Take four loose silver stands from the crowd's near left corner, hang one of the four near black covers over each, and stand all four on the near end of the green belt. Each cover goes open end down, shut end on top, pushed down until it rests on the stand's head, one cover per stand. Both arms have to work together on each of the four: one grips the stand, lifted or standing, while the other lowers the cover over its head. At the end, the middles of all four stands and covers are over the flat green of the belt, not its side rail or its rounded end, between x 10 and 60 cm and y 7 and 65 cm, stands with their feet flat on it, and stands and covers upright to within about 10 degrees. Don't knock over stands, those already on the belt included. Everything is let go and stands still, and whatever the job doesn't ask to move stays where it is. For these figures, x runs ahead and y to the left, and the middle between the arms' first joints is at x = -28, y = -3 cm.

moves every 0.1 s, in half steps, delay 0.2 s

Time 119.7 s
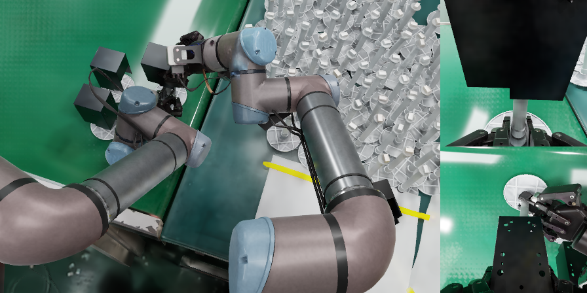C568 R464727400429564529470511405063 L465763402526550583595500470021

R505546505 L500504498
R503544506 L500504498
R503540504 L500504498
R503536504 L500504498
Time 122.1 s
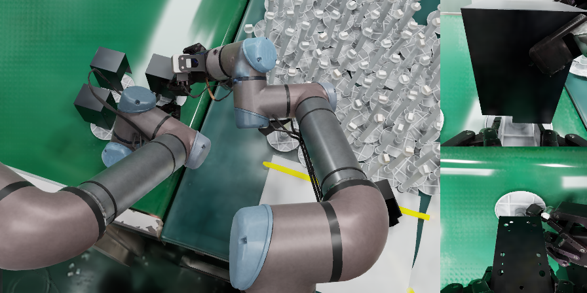C568 R464739400427564524470503405063 L463765397525556579595500470043

R500498500498500500524 L491484467498500500500
R500498502500500500524 L491482465
R500496502500500500522 L492480463
R500496502500500500507 L494480460
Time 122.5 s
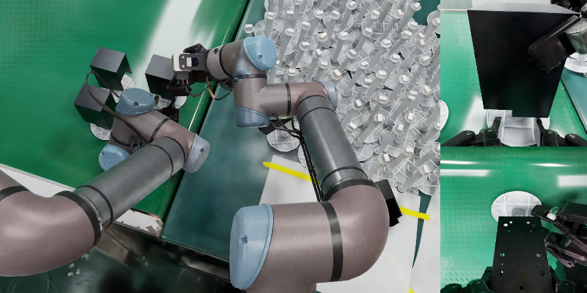C568 R464739399427564523470500405073 L462764393525558578595500470043

L498478460
L502478459
R502494500 L506478459
R502492500 L508478460
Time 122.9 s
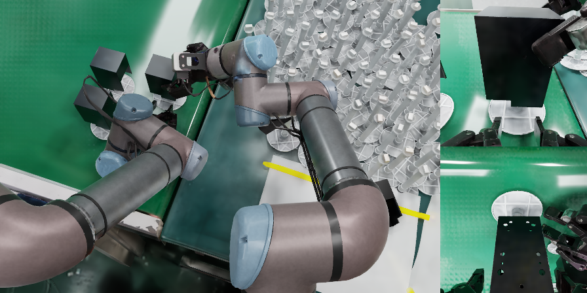C568 R464739400427564522470499405087 L461762388524559577595500470043

R506484499 L510478460
R510474497 L510478460
R508474497 L508482471
R510472497 L508482471
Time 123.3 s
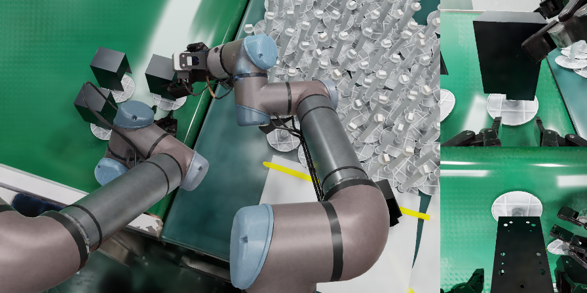C568 R464738400427564522470499405087 L462760383524559577595500470043

R510472497 L506484473
R509474495 L506484475
R511468494 L506480475
R513464494 L508476474
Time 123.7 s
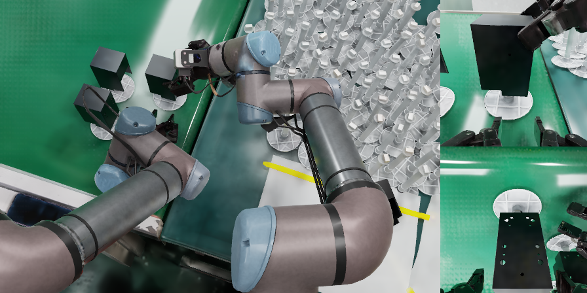C568 R465735399427564522470499405087 L462759380524559577595500470043

R515462494 L507468477
R517458493 L507462479
R515460494 L506460483
R515462494 L506458485
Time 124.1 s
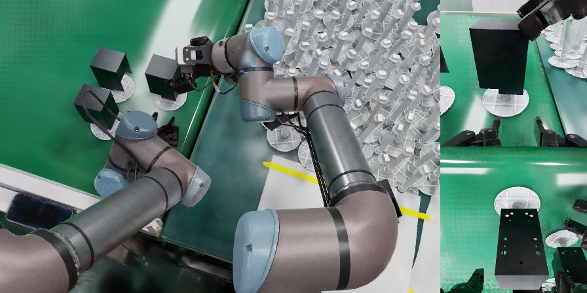C568 R467731399427564523470499405087 L463756377524559577595500470043

R511470494 L504466489
R507478495 L503472493
R504486497 L501480496
R502492498 L502486498
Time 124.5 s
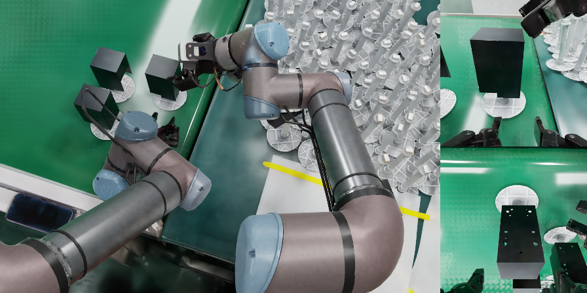C568 R469727398427564522470499405087 L464752375524559577595500470043

R502494498 L502490500
R500496498 L502492500
L502492502
L502494502
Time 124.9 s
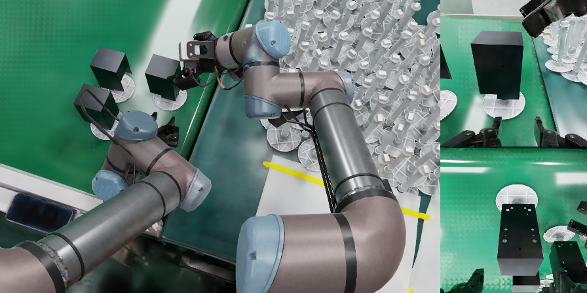C568 R469726398427564523470499405087 L464751374524559577595500470043

L502496502
hold
hold
hold
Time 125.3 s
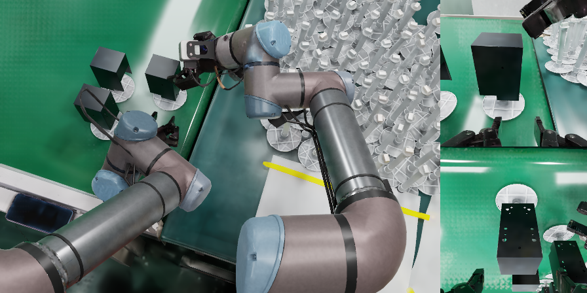C568 R469726398427564523470499405087 L464750374524558578595500470043

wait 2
R518498497500504498500
R568490484495512493500
R644480460489524483500
R725470424482536472500
R698476428482532476500
R746478385475540469500
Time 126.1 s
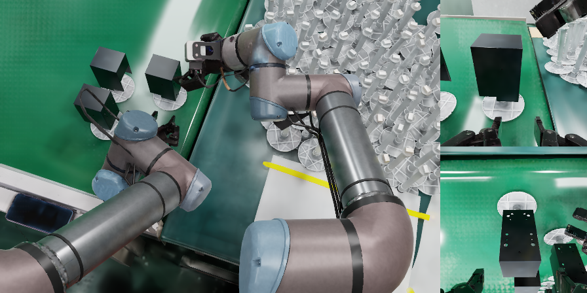C568 R476725396430567525466499406087 L464750374524558578595500470043

R684486406480530477500
R729490355474540472500
R673494383481530479500
R713502327474540472500
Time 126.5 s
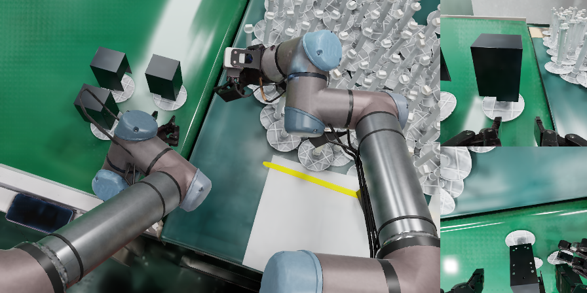C568 R503722385442576528452496412087 L464750374524558578595500470043

R659504361479530479500
R686514309472536474500
R639514348479528479500
R653524305472532476500
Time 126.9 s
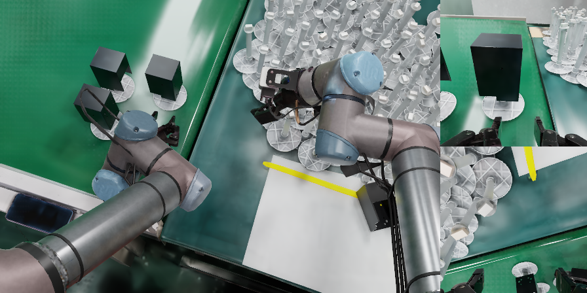C568 R526721368454584528439493421087 L464750374524558578595500470043

R648532282470534476500
R615528321475528481500
R601530323475526483500
R572526362480520487500
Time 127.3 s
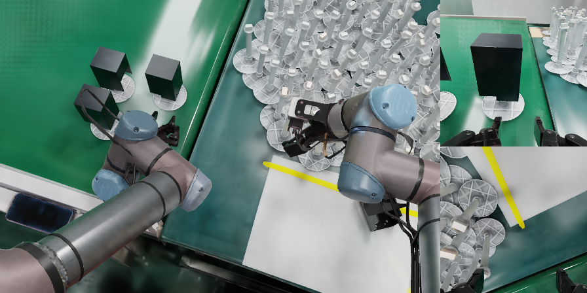C568 R544724346466591524429492430087 L464750374524558578595500470043

R548520402486514490500
R529514437491510493500
R517508465495506497500
R510504482
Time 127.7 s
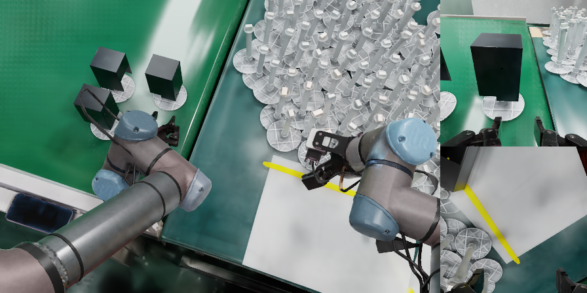C568 R554727329474595519422490438087 L464750374524558578595500470043

R505502491
R503500495
hold
hold
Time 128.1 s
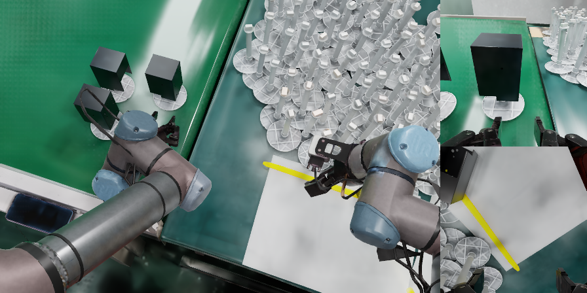C568 R555727325475595518421490439087 L464750374524558578595500470043

R520512499493504497500
R574538493482518489500
R645572481464534475500
R713598462448552463500
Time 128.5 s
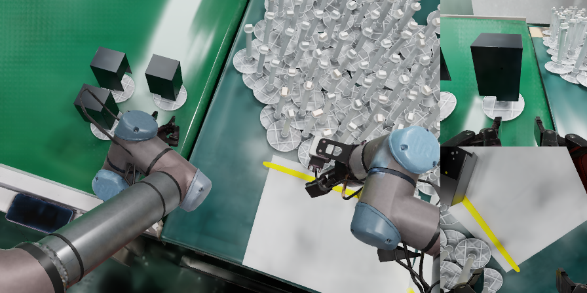C568 R556728325475595517420490440087 L464750374524558578595500470043

R685584466455544466500
R709588451450550461500
R702580442452548463500
R678568445459540466500
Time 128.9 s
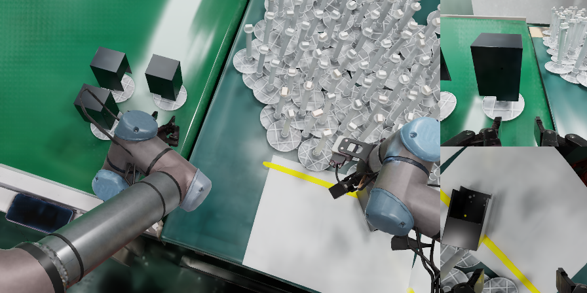C568 R576737322489599503410491456087 L464750374524558578595500470043

R629548459470530476500
R581528474482518485500
R543516488489510492500
R519508495495504497500
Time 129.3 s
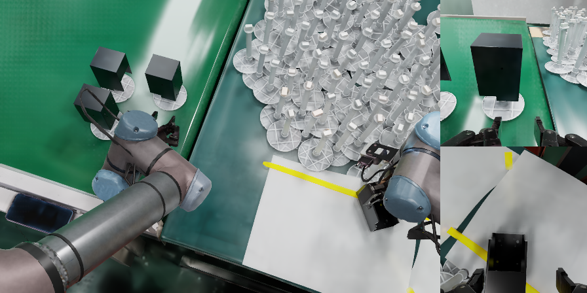C568 R597746315502599486404498473087 L464750374524558578595500470043

R510504501
R504502501
hold
hold
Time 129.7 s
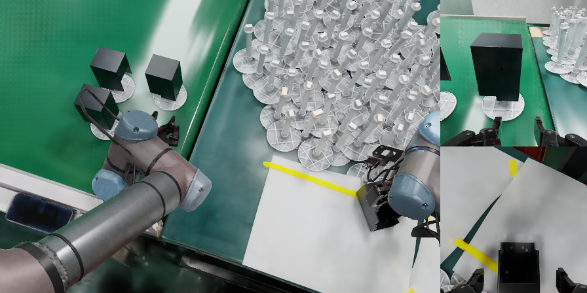C568 R601747314504598483403500476087 L464750374524558578595500470043

hold
L542504500500506500500
L649520496504520497500
L788540475510540497500
L767540474510536497500
L711532477508530497500
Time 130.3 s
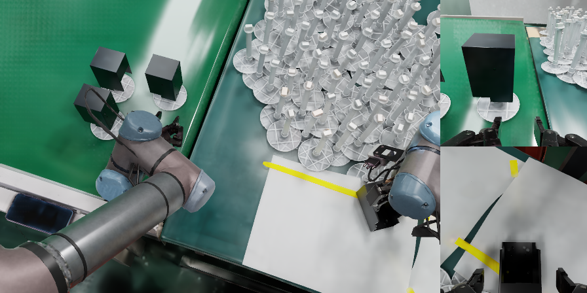C568 R602747314504599483403500476087 L470751374527558577594500467043

L769544444509536495500
L705536453507528495500
L767548420509538495500
L706538433507528495500
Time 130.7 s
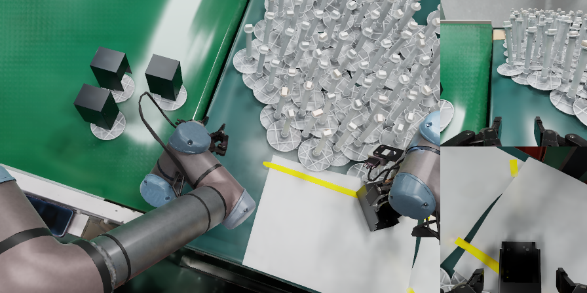C568 R601747314504599483403500476087 L501755371539554574588500453043

L692538429507526495500
L632526448506518497500
L584518465504512497500
L547510479502506500500
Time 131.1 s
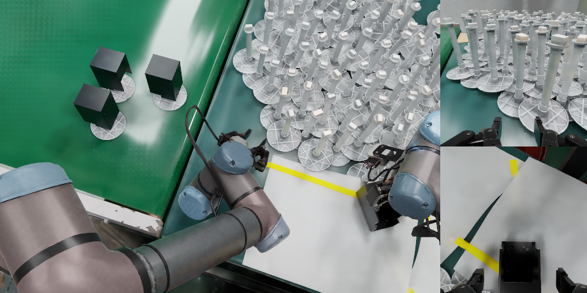C568 R601747314504599483403500476087 L528760363550551570582500442043

L525506490
L511504494
L506504497
L502502500
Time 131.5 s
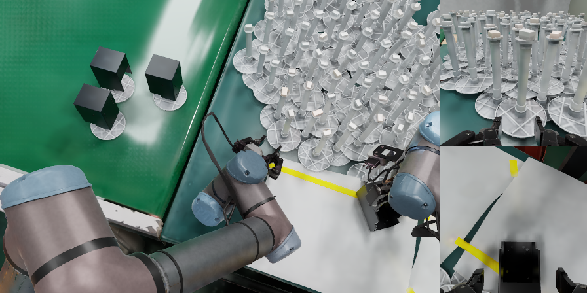C568 R601747314504599483403500476087 L535761360552550569580500439043

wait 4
L500502502
L503504506
R500504502 L510508511
R500506502 L515512516
R499516504 L519516521
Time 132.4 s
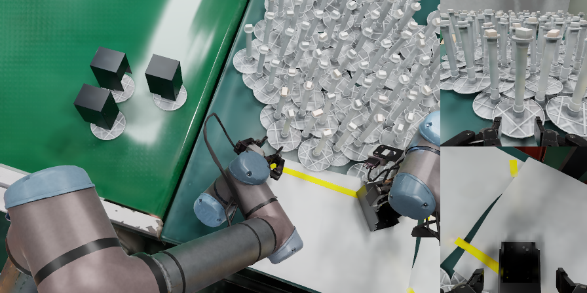C568 R601747314504599483403500476087 L536762359552550569580500439043

R497526507 L524520525
R497534509 L524522529
R496540511 L527522530
R496542511 L527520530
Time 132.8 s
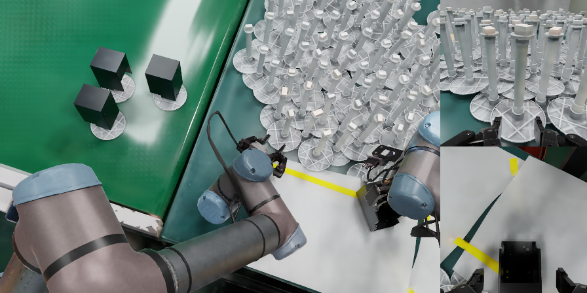C568 R601749314504599483403500476087 L538764362552550569580500440043

R496544511 L527518532
R496546511 L525516533
R496546511 L525514535
R496544511 L525510535
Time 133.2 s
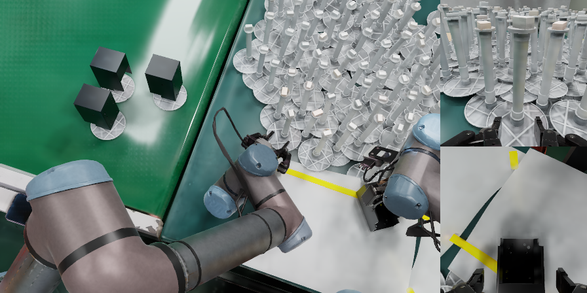C568 R601753316504599483403500476087 L542766365552550569580500440043

R496542511 L525508533
R498534510 L520506527
R497528509 L515504522
R499520506 L510502515
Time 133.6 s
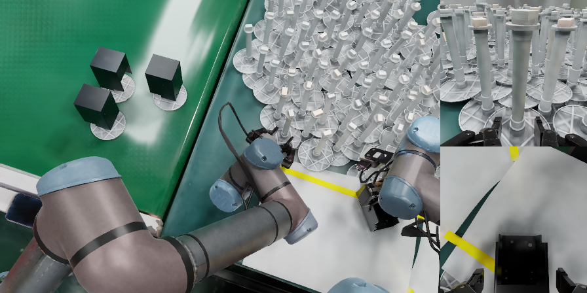C568 R601758317504599483403500476087 L545768369552550569580500440043

R499512504 L505502509
R498508502 L503500506500502500460
R498504500 L500500502500502500460
R498502500500500500460 L500500502500502500460
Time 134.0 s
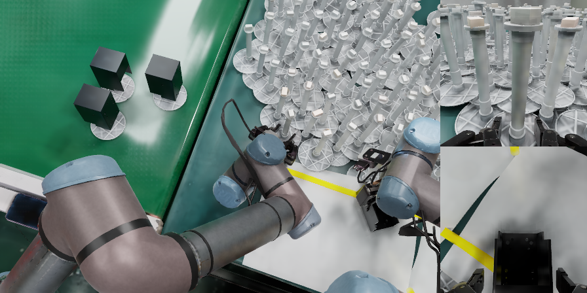C568 R601761318504599483403500476087 L546768371552550569580500440043

R498502500500500500460
R498500500500500500460 L500500500500500500468
L500500500500500500480
R500500500500500500460 L500498500498500500480
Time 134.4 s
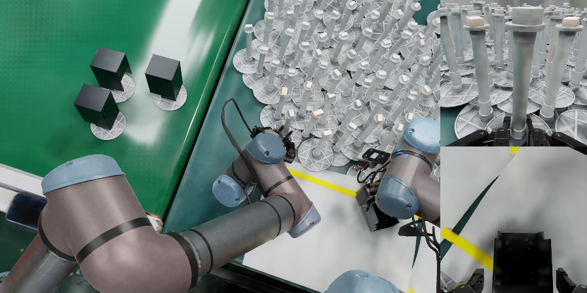C568 R600761318504599483403500476081 L546768371553550569579500439020

R500500500500500500460 L500498500498500502480
R500496500500500500460 L498494498494500503490
R500492500500500500460 L498492498493500505490
R500482500 L495490497491498507490
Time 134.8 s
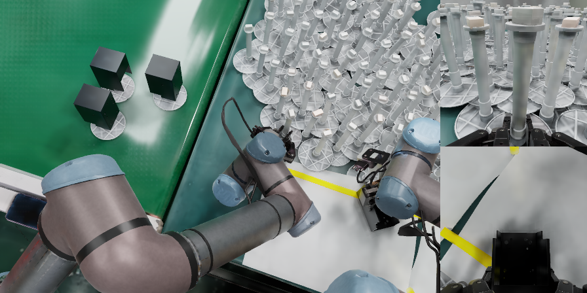C568 R600761318504599483403500476064 L546768372553550568579500439020

R500472500 L495490495489498508490
R502462502 L490490489491500507490
R502456502 L487492484491500505490
R502454502 L482494476
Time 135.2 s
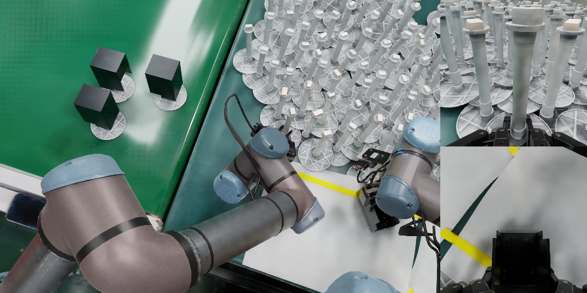C568 R600760317504598483403500476064 L546767371551554567579500439020

R502452502 L480490473498500500490
R502462502 L482492476
R502464502 L484492474504500497490
R500466502 L484490476505500495490
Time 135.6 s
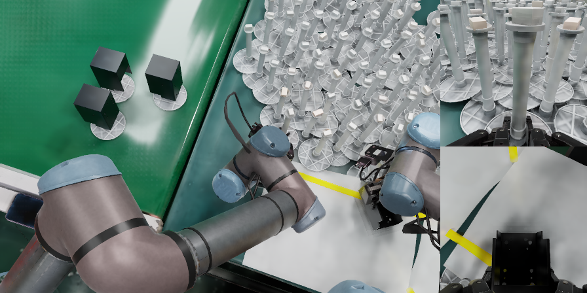C568 R600755317504598483403500476064 L544767369550557565579500439020

R500468502 L484490476507500495490
R502468502 L487486478507500493490
R502468502 L487486480509500493490
R502470502 L489484481509500495490
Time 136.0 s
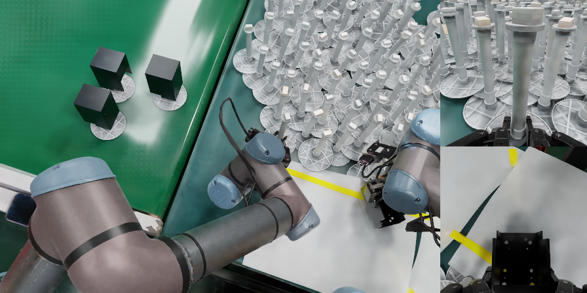C568 R600752317504598483403500476064 L542766366551556566579500439020

R502472502 L491486483507500495490
R502468502 L492478487507500495490
R502462502 L494472489505500495490
R502460502 L497466492
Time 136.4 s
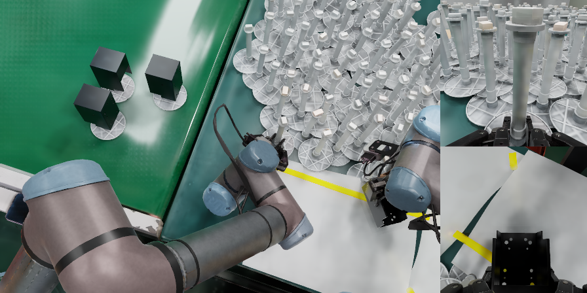C568 R600749317504598483403500476064 L540765364552552568579500439020

R502458502 L497464494
R502464502 L499470496
R500472502 L499476496
R500480500 L499484496
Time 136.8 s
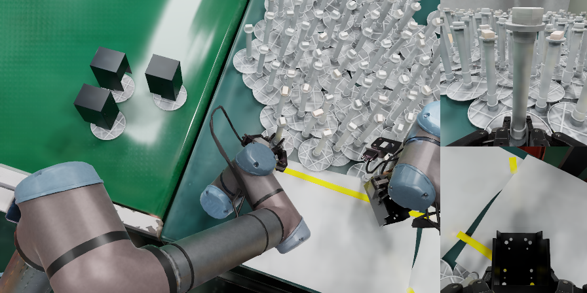C568 R600744318504598483403500476064 L540762363553550568579500439020

R500486500 L500488498
R502490500 L502492498
R502494502 L502494498
R502494502 L502496498
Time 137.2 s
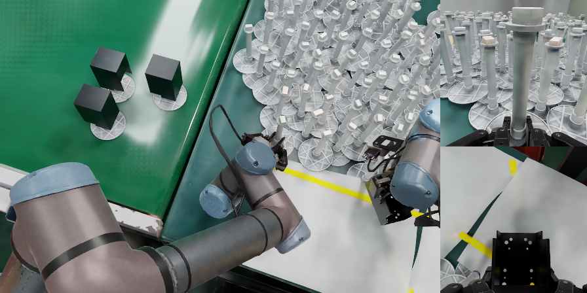C568 R600742317504598483403500476064 L539760363553550569579500439020

R502496502
hold
hold
hold
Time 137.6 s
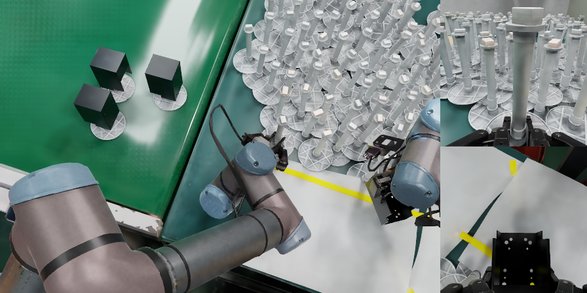C568 R600742318504599483403500476064 L540759363553550569579500439020

L477500509500498500490
L413498529500490500490
L322498553500480500490
L221496568500468500490
L256498557500472500490
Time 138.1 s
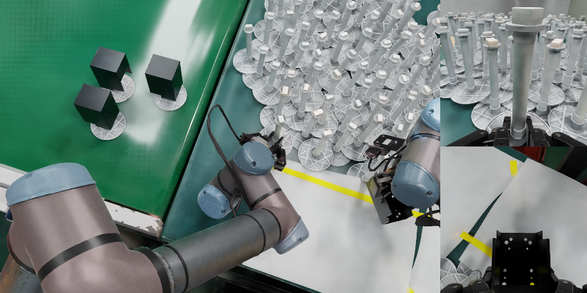C568 R600741318504599483403500476064 L536759364552550569580500440020

L198498547500464500490
L274500528500474500490
L225502515500468500490
L292502505500476500490
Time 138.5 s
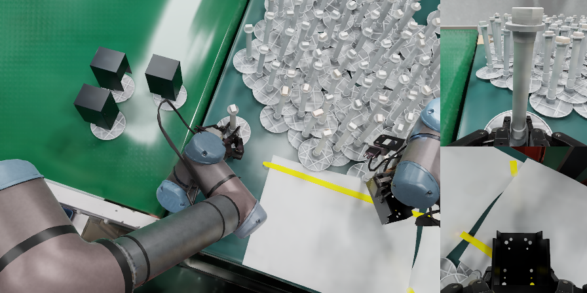C568 R600741318504599483403500476064 L506759371543550575587500451020

L258504491500472500490
L258506479500472500490
L284506475500474500490
L343506479500482500490
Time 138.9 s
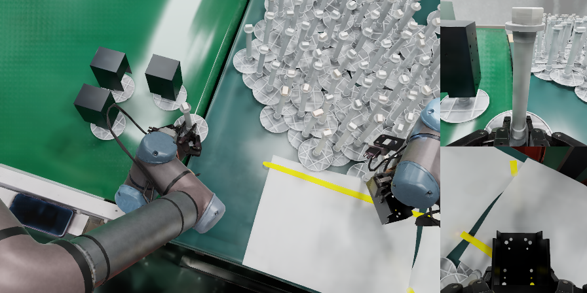C568 R600741318504599483403500476064 L477759372534550580592500461020

L401504484500488500490
L448504490500494500490
L473502496
L488502498
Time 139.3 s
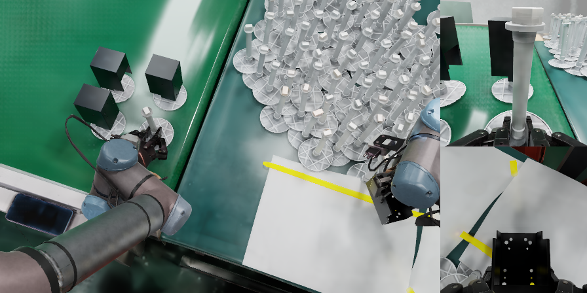C568 R600741318504599483403500476064 L456759370527550582595500469020

L494500499
hold
hold
hold
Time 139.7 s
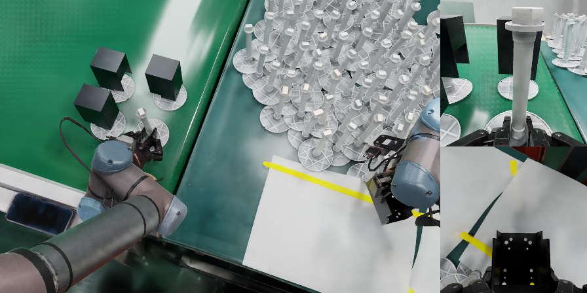C568 R600741318504599483403500476064 L454759369526550583595500470020

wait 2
R491484491502500502490
R468448472511500504490
R433404443521498507490
R398368414534496511490
R371354394542492512490
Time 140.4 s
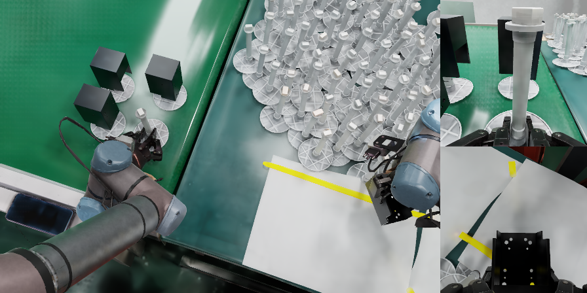C568 R599739317503599485403499476064 L453759369526550583595500470020

R364364391542492512490
R383394406536492511490
R417432433525494506490
R449462459515496504490
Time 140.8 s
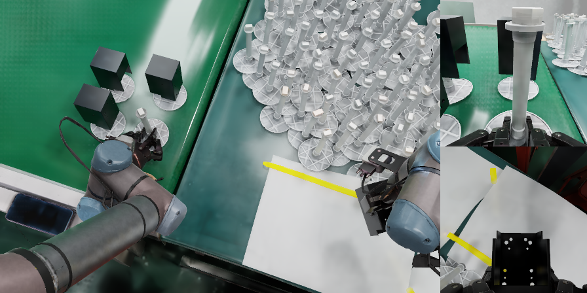C568 R586723305499600500404499474064 L454759369526550583595500470020

R475480479509498503490
R488490490
R495496495
R498498498
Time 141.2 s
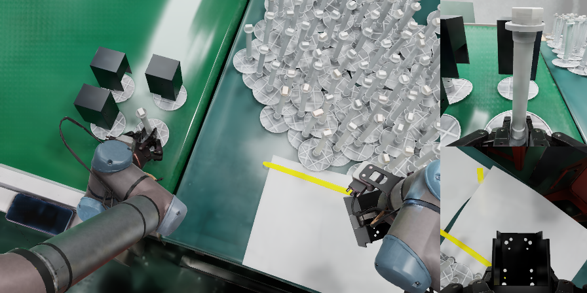C568 R578717299496600508404499472064 L454759369526550583595500470020

hold
hold
R499500506
R495500523506498501490
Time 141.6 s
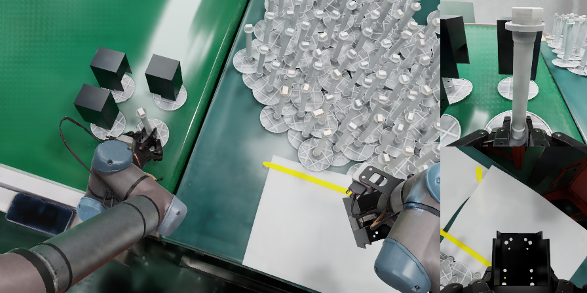C568 R577716299496600509404499472064 L454759369526550583595500470020

R489498550510498502490
R480496586519494503490
R470492622527492506490
R454488656536490509490
R439484685543486514490
R417480706549482517490
